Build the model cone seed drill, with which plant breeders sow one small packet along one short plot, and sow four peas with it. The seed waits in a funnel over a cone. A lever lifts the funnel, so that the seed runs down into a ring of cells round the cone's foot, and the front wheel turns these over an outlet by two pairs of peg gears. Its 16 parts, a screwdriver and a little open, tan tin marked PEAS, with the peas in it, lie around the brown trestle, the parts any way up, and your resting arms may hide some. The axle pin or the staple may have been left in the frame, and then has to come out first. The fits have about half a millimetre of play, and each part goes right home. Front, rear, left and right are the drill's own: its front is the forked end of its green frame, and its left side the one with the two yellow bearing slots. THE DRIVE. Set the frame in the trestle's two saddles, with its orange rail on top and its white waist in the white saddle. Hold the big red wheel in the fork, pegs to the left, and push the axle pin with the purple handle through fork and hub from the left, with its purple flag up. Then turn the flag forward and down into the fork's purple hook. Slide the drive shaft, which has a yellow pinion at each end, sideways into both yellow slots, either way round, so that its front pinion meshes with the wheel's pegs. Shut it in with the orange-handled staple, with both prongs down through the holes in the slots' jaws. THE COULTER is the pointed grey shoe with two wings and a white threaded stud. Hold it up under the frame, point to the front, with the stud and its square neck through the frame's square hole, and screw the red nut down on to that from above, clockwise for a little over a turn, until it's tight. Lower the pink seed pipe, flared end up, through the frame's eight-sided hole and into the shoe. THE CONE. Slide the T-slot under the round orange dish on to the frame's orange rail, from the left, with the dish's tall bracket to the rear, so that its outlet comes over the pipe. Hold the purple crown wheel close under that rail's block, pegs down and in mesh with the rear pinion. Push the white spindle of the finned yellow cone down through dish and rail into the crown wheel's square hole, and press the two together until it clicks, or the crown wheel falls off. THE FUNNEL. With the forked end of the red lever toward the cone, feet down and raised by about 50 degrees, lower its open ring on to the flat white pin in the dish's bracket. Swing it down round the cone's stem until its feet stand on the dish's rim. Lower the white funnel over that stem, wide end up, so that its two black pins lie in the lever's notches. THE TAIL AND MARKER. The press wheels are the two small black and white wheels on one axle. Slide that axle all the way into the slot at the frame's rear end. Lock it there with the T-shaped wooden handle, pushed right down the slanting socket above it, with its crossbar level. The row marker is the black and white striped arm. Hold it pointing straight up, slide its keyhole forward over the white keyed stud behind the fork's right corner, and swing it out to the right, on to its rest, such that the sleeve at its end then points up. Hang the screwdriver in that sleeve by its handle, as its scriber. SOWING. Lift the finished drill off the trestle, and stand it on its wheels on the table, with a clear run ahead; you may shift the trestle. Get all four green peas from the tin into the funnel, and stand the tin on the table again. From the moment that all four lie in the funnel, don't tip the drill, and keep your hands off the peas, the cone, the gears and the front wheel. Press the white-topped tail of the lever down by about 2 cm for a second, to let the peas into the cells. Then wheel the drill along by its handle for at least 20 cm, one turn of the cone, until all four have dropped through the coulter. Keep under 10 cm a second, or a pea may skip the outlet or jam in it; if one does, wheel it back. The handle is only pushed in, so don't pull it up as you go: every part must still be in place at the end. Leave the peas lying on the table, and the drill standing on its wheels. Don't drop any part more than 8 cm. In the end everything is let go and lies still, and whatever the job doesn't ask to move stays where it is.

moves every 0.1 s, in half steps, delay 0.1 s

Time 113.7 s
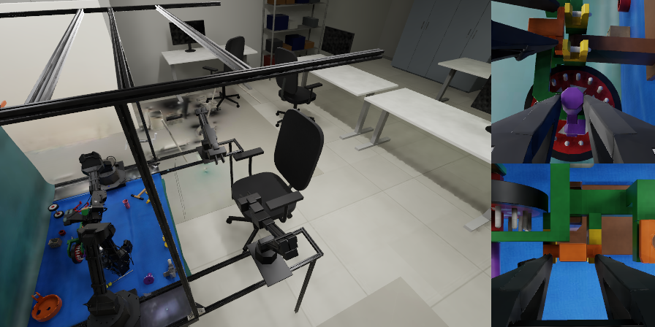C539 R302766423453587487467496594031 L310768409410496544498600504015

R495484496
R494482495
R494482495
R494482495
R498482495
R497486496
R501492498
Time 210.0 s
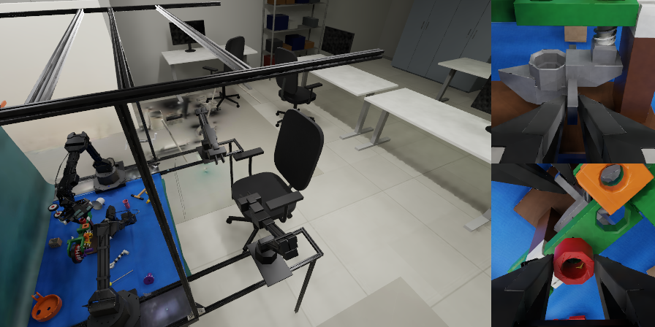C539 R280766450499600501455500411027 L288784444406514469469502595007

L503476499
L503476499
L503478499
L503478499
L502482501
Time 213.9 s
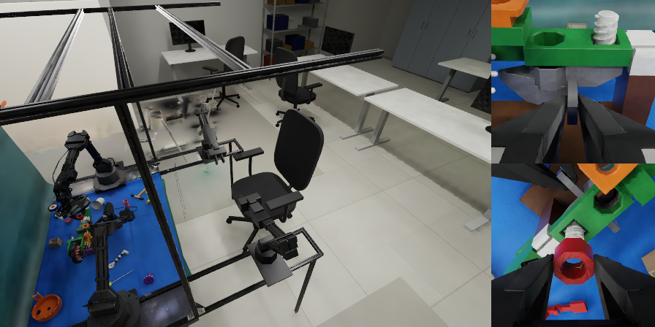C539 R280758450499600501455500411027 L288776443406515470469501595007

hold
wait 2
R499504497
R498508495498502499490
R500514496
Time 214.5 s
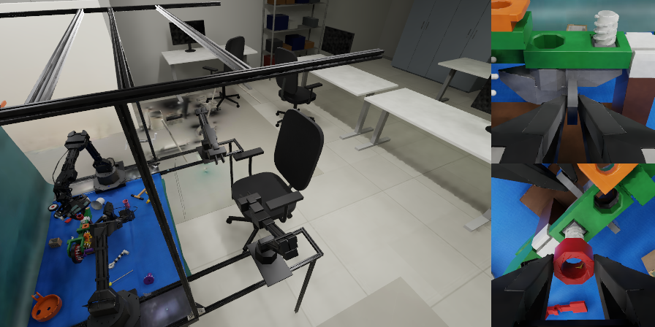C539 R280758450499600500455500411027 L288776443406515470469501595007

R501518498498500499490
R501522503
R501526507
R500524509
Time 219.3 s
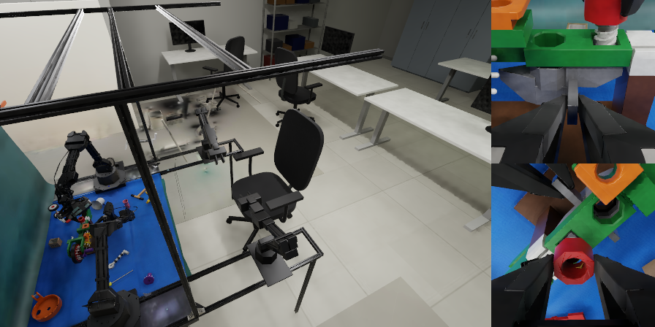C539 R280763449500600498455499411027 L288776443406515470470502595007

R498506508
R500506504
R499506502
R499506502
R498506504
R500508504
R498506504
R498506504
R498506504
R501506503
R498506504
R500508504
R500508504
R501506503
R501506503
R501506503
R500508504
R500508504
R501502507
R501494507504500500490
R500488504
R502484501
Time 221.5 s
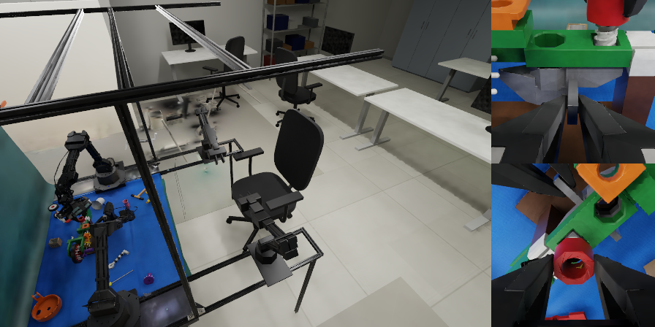C539 R279763450500600500455500411027 L288775444405514470470501595007

R504484497 L502504496
R502484496 L503506495
R502486496 L502508496
R502486496 L502508496
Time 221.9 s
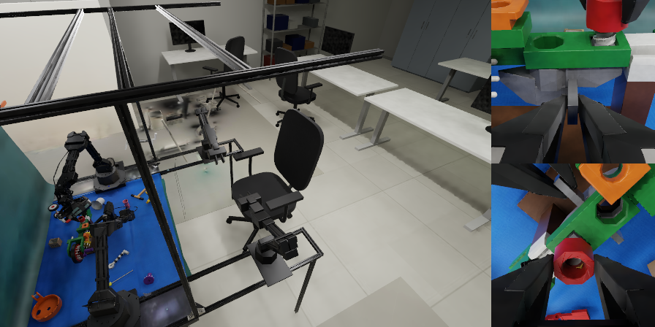C539 R279763450500600501455501411027 L288775444405513471470501596007

R502486496 L502506496
R504486497 L503508495
R504488497 L502508496
R501488498 L502506496
R501490498 L502504496
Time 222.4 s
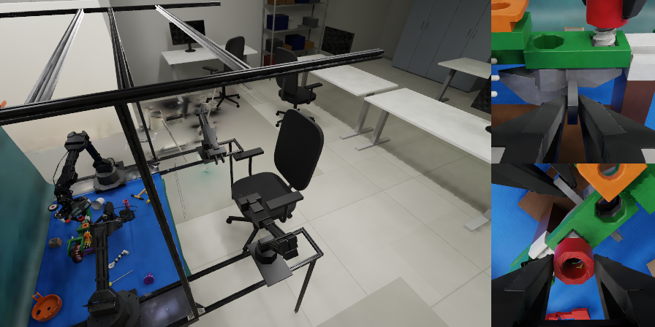C539 R279762450500600502455502411027 L288775444406514470470501595007

R501492498
R499494497
R501494498
R501494498
R501496498
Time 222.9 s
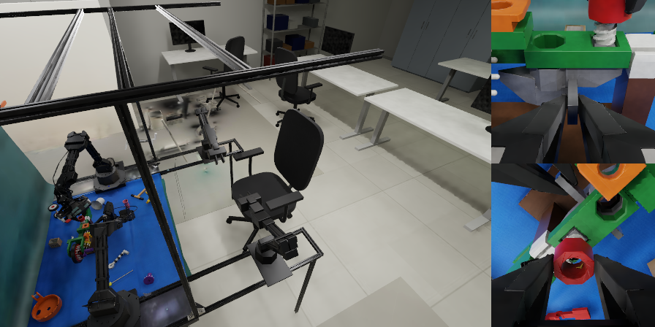C539 R279762450500600502455502411027 L288775444406515470470501595007

R501496498
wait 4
R500500500498500499490
R502502501496498498490
R502506501
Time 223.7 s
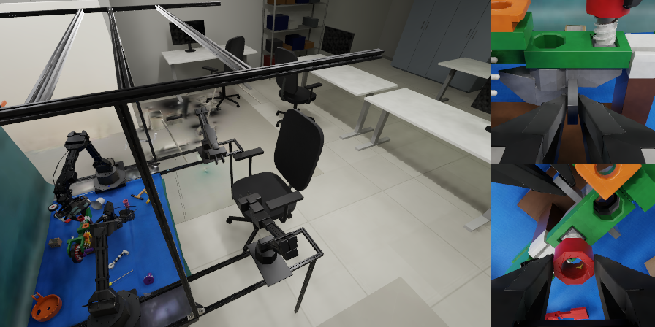C539 R279761449501600499455499411027 L288775444406515470470501595007

R500512504
R499516506
R499516506
R498516508
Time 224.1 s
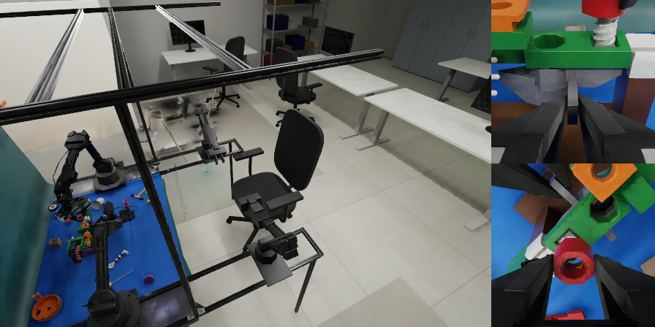C539 R279761449501600498455498411027 L288775444406515470470501595007

R498518508
R498516508
R499512506
R499512506
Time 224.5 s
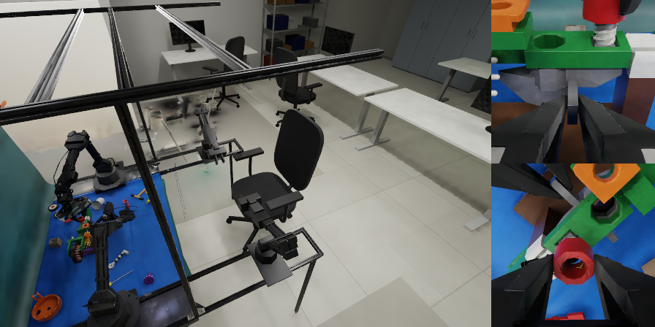C539 R279762450501600498455498411027 L288775444406515470470501595007

R499512506
R499512506
R499510506
R499510506
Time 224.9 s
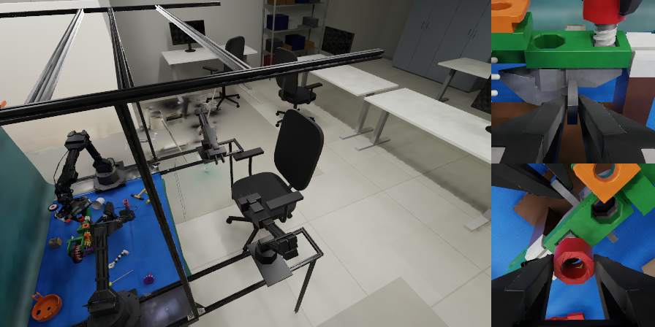C539 R279763450501600497455498411027 L288776444406515470470502595007

R497508505
R498508504
R500508504
R501506503
R501504503
R501504503
R501504503
R501504503
R501504503
R501504503
R501504503
R501504503
R501504503
R501504503
R501504503
R502504505
R499504506
R498504510
R498502504
R497502501
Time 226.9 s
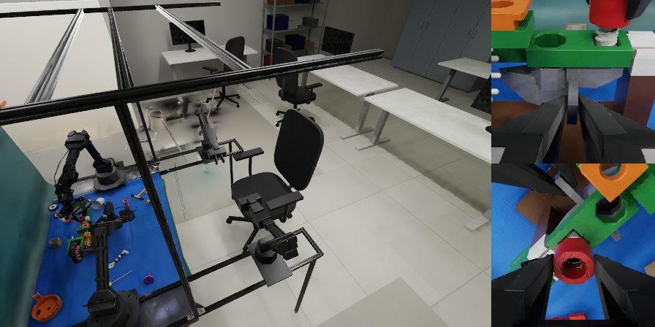C539 R279763450501600498455499410027 L289776444406515470470502595007

R498500499
R499502497
R502502496
R504504497
R505504498
R505502498
R504504502
R505504504
R502504505
R501502503
R502502501
R501504498
hold
R502504501
R500506500
R500504500
R502506501
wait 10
R501498503504500502490
R500492504
R502486501
R501482498
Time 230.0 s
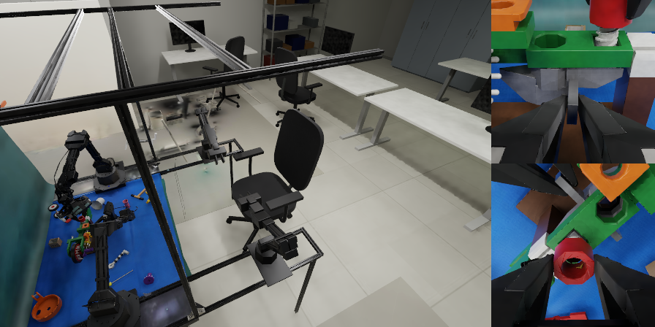C539 R279763451501600499456500410027 L288775444406514470470502595007

R502484496
R501488498 L501504498
R501488498 L501506498
R501490498 L501504498
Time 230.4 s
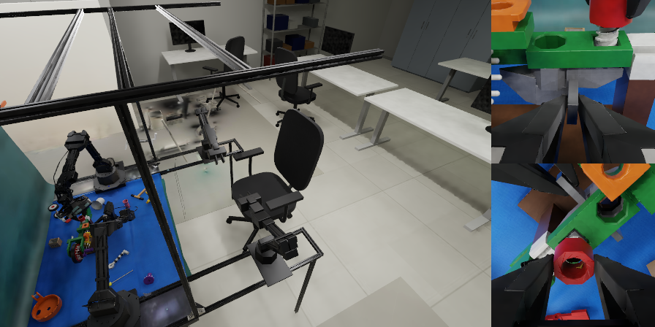C539 R279762451501600500456501410027 L288775444405514470470501595007

R501490498 L501504498
R501490498 L501506498
R502490496 L501504498
R503492495
R501492494
R502492492
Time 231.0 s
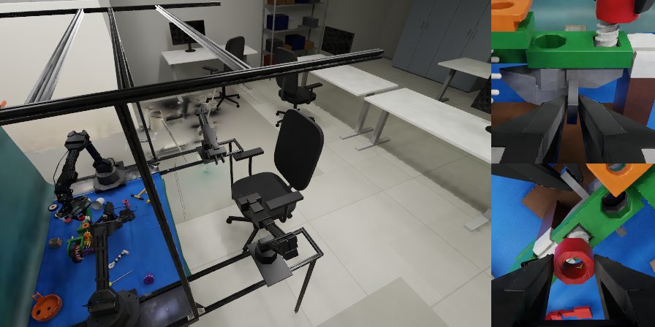C539 R279762452501600502455502410027 L288775444406515470470501595007

R503492495
R502496496
R501496498
hold
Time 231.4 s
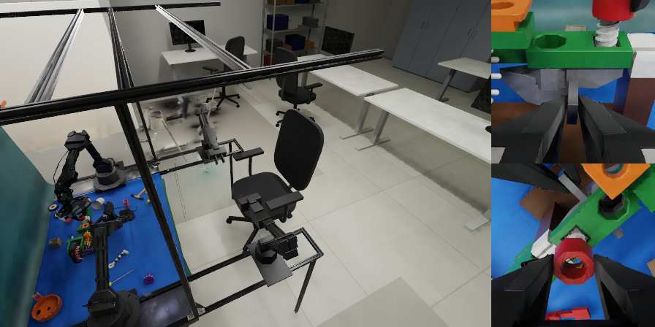C539 R279761451501600500456501410027 L288775444406515470470501595007

hold
hold
hold
R501498498498500499490
R501498498
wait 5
R501502498498500499490
R503504499
hold
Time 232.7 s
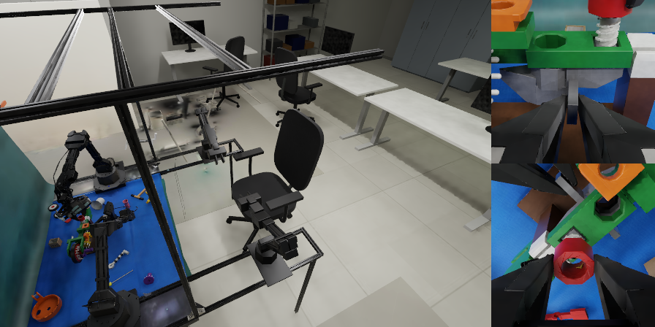C539 R280761450501600499456499410027 L288775444406515470470501595007

hold
R501508503
R501510503
R500512504
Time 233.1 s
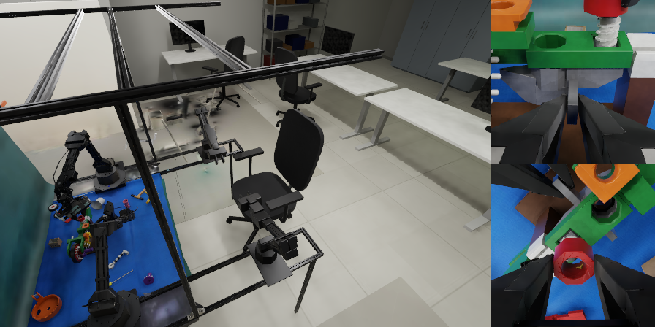C539 R280761450501600498456498410027 L288775444406515470470501595007

R500516504
R499518506
R498520508
R498518508
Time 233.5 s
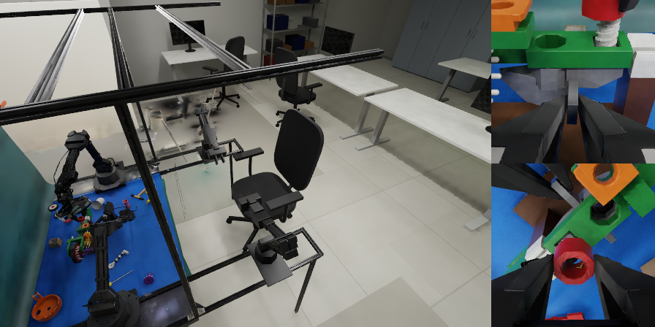C539 R280762449501600497456498410027 L288775444406515470470501595007

R499514506
R499512506
R499514506
R500512504
R499510506
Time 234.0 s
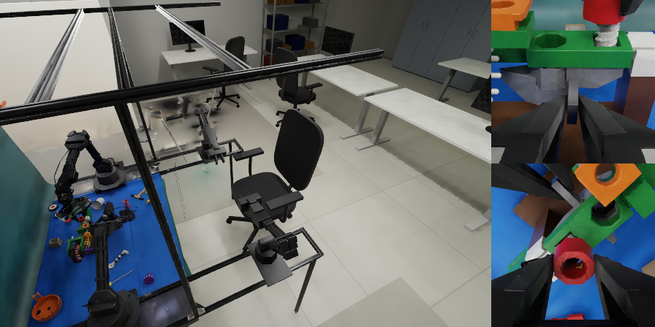C539 R280762450501600497456498410027 L288776444406515470470501595007

R500510504
R498510504
R499506502
R499506502
R499506502
R499506502
R499506502
R499506502
R500504500
R500504500
R500504500
R500504500
R500504500
R500504500
R500504500
R500504500
R500504500
R499504502
R498504504
R495504506
R494504508
R494506508
R495502502
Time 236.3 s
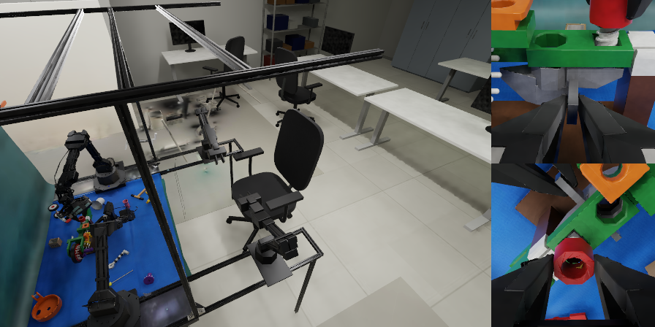C539 R279763451501600498455499410027 L289776444406515470470502595007

R498502499
R499502497
R502502496
R504502495
R504502497
R505504498
R504504502
R504504502
R501502503
R499502502
hold
hold
R500502500
R501502498
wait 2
R501504498
R501504498
R501504498
R501504498
R501504498
R501504498
R501504498
R501504498
R501504498
R501504498
R501504498
R502498501
R501492503503500499490
R502486501
R501482498
R501484498
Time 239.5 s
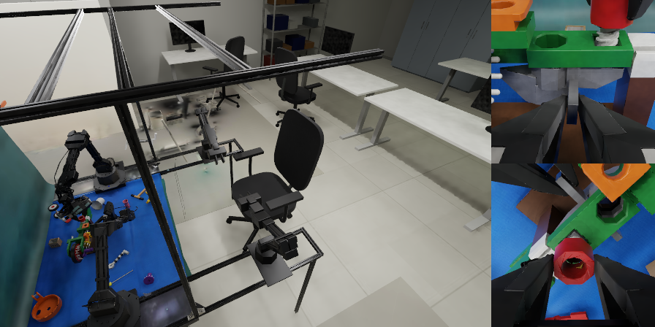C539 R279763451501600498455499410027 L288775444406514470470502595007

R501488498
R501488498
R502488496
R502490496
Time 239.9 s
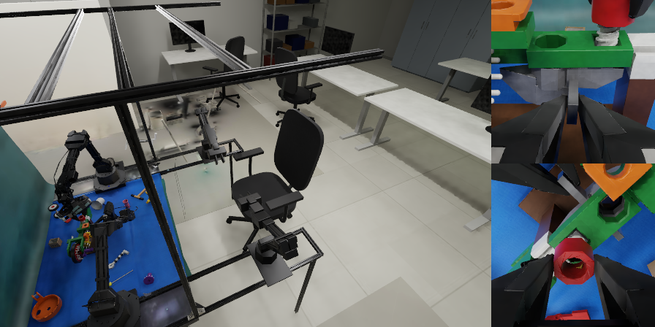C539 R279762451501600500455500411027 L288775444406514470470501595007

R501492494
R501492494
R501494494
R501494494
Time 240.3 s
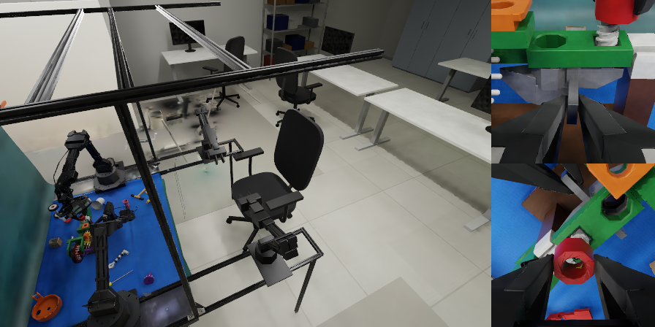C539 R280762451501600500455501411027 L288775444406514470470501595007

R500496496
R499496497
hold
hold
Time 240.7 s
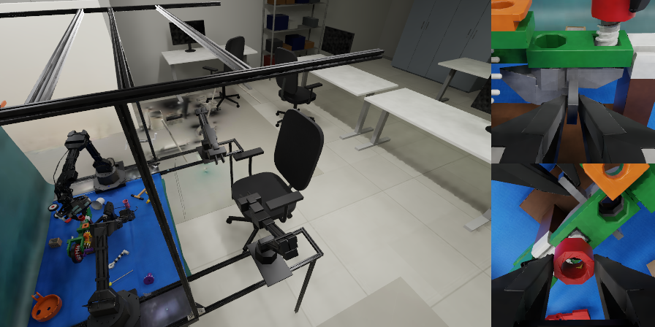C539 R280761451502600500455500411027 L288775444406514470470501595007

hold
R501496498
R503496495500496500490
R503496495
hold
R502504501
R501506503
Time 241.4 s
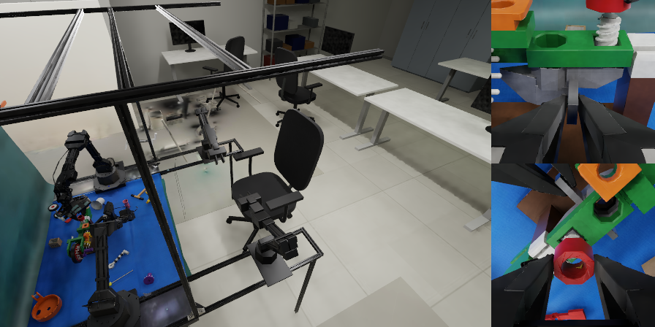C539 R280761450502600499457500410027 L288775444406515470470501595007

R501506503
R501506503
R501506503
R501506503
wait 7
R499502502
R501506503502502501490
R501506503
R500504500
R500504500
R498506499
R498510499
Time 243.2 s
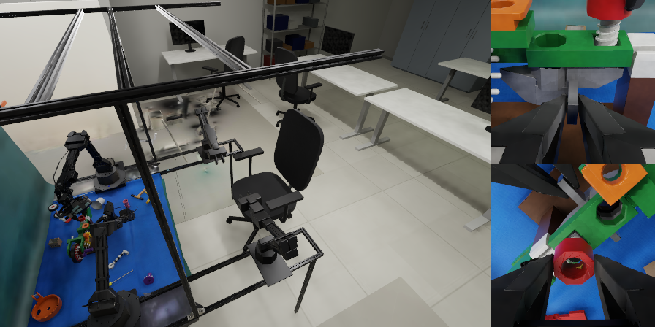C539 R280761450501600500457500410027 L288775444406515470470501595007

R499510497
R498512499
R499510502
R499510502
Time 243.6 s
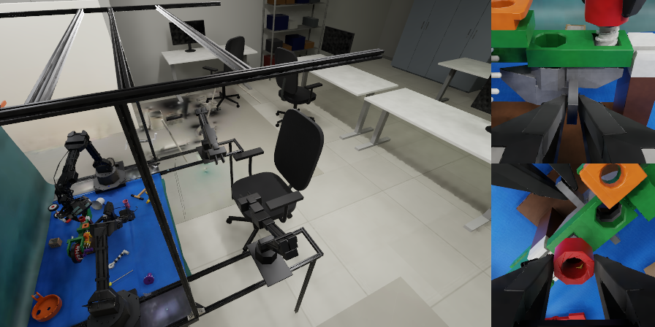C539 R280763450501600499457500410027 L288776444406515470470501595007

R498508504
R499506502
R499506502
R499506502
R499506502
R499506502
R499506502
R499506502
R499506502
R499506502
R499506502
R499506502
R498500504
R497494505
R498490504
R499486502
R500486500
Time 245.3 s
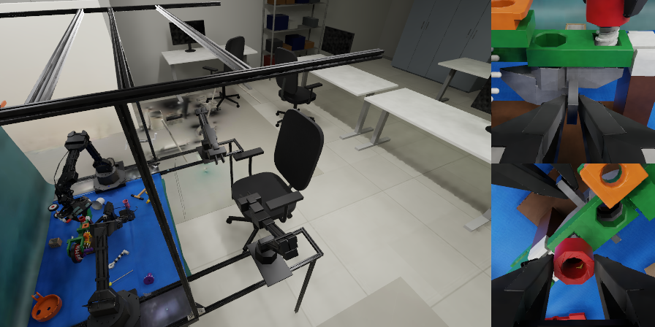C539 R280763450501600500457500410027 L288776444406515470470502595007

R501486498
R499488497
R500488496
R500488496
R499490497
R500490496
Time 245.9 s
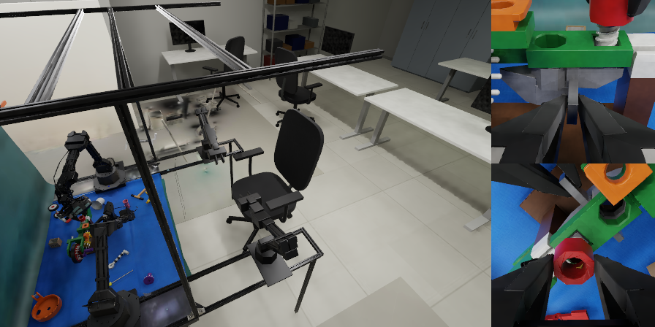C539 R280762451501600501457502410027 L288775444406514470470502595007

R502490496
R500492496
R499494497
R501494498
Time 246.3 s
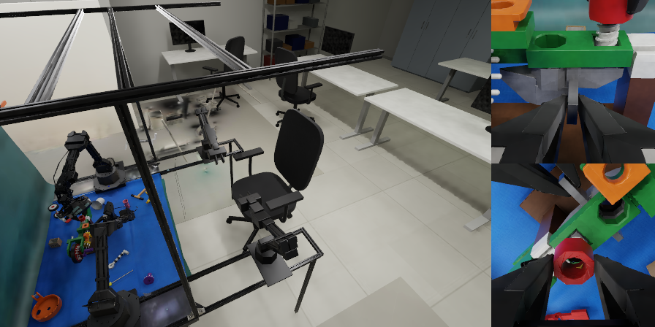C539 R280762451501600501456501410027 L288775444406514470470502595007

R501496498
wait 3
R497498501
R493498501498502499490
R493500501
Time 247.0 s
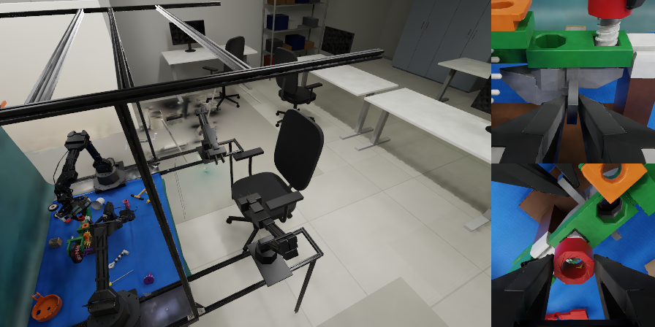C539 R280761450501600500456500410027 L288775444406514470470502595007

R494502504
R494506504
R493508506
R493508506
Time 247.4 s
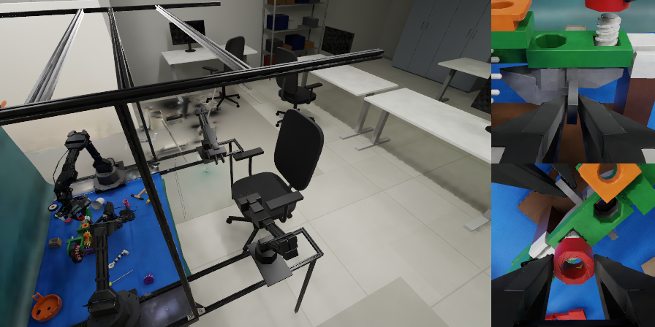C539 R280760450502600498456499410027 L288775444406514470470502595007

R493508506
R494506504
R496504505
R498502504
hold
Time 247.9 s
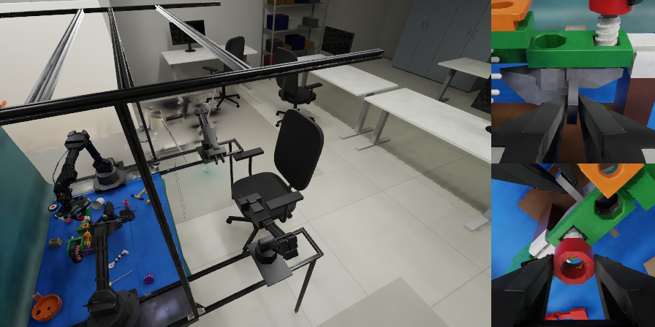C539 R279761450502600499456500410027 L288775444406514470470502595007

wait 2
R501504498
R501506498
R499508497
R498510499
R498512499
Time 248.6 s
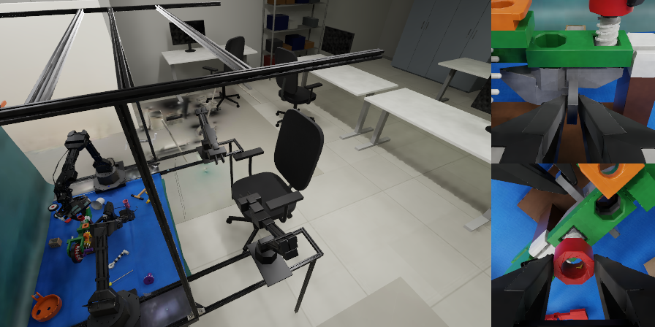C539 R279761450502600499455500410027 L288776444406515470470502595007

R498516499
R500516500
R499518502
R499514502
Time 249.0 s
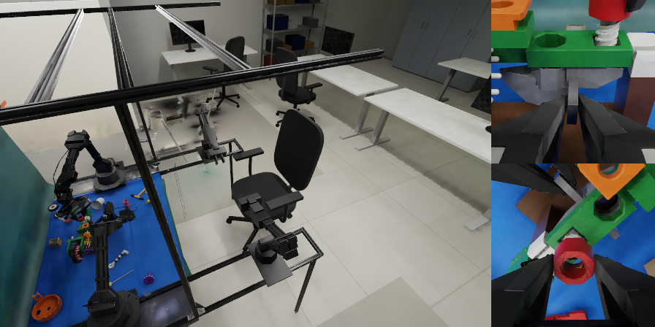C539 R279762450502600498455499411027 L288776444406515470470502595007

R500512500
R500510500
R500510500
R500510500
R500510500
R500510500
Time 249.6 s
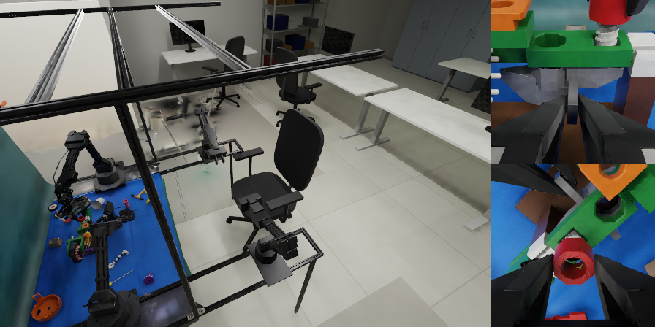C539 R279763450502600498455499411027 L288776444406515470470502595007

R500506500
hold
hold
hold
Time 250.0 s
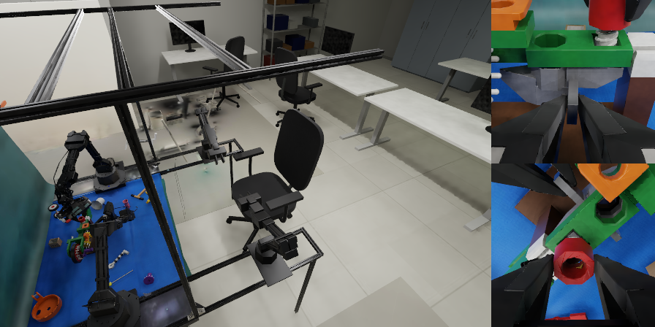C539 R279764450502600499455500411027 L288776444406515470470502595007

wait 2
R500500500501546498490
R500500500501592498490
R502500501501616498490
R499502502503620499490
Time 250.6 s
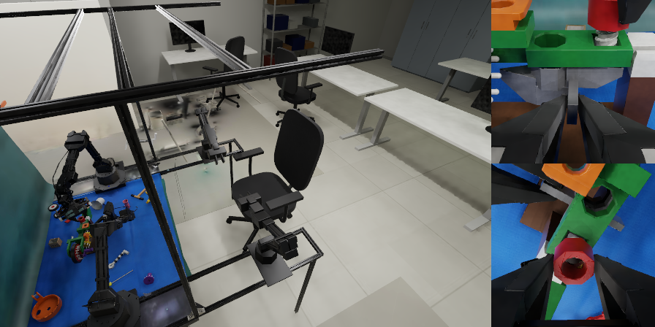C539 R280764451502600499419501441027 L288776444406515470470502595007

R500502500503620499490
R500502500503620499490
R500502500501620498490
R500500500501622498490
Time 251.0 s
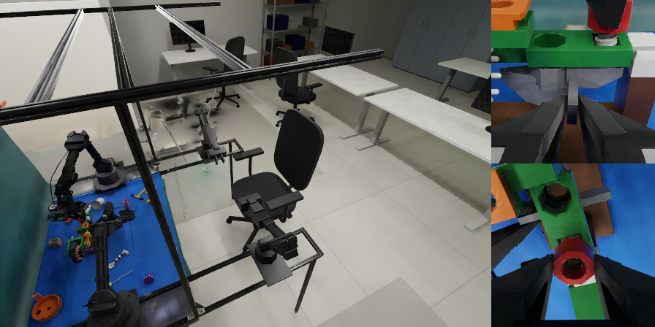C539 R281764450502600499401502516027 L288776444406515470470502595007

R500500500501622498490
R500500500501620498490
R499500502502620501490
R499500502502620501490
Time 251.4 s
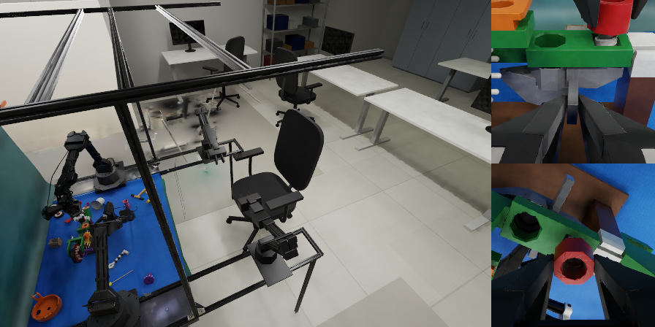C539 R282764449503600499436503577027 L288776444406515470470502595007

R497500501500620500490
R498500499500620500490
R500498500500620500490
R497498501502620501490
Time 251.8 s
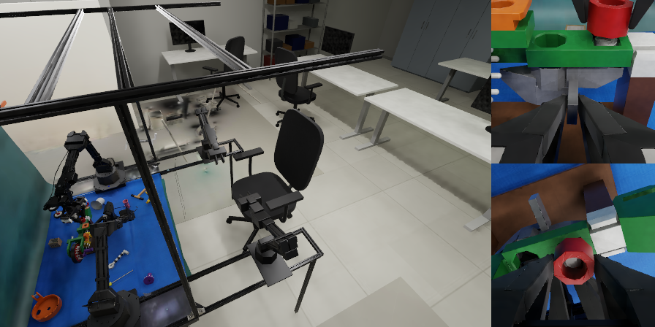C539 R282765447503600499521501598027 L288776444406515470470502595007

R497498501500618500490
R497498501500618500490
R499498502502620501490
R499496502502620501490
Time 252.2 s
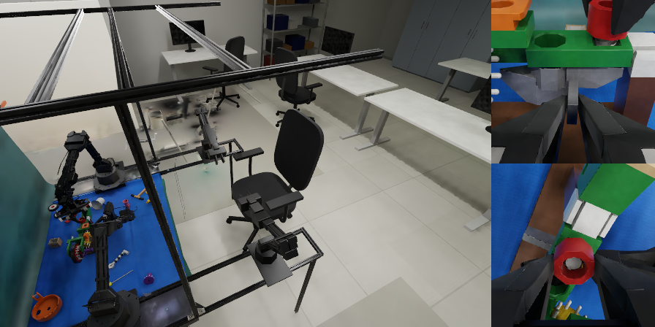C539 R280765447503600499579499561027 L288776444406515470470502595007

R499496502500574500490
R497496501499528502490
hold
R498496504
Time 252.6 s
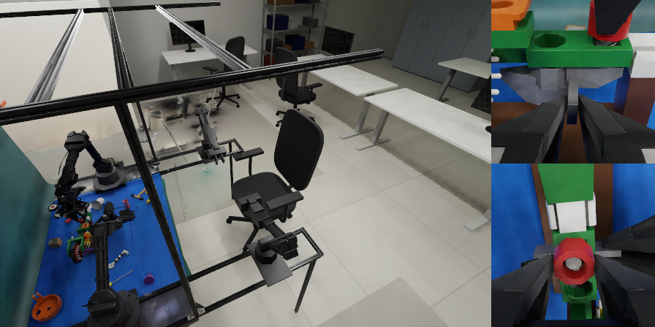C539 R280765447502600498597498523027 L288775444406515470470502595007

R498496504
R498496504
R499496502
hold
